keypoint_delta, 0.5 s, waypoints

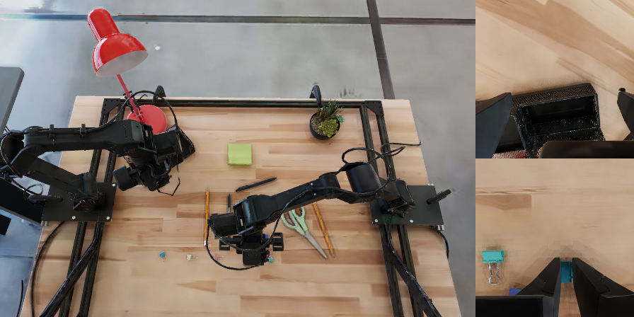R 36 1006 148, 0 93 -37, -100 0 1, 8. L -245 917 363, 1 100 1, -87 1 -49, 79. Camera 1029, 0 91 41, 100 0 0

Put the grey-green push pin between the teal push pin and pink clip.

R500507499495500500506500500 L500500499496500499504501503
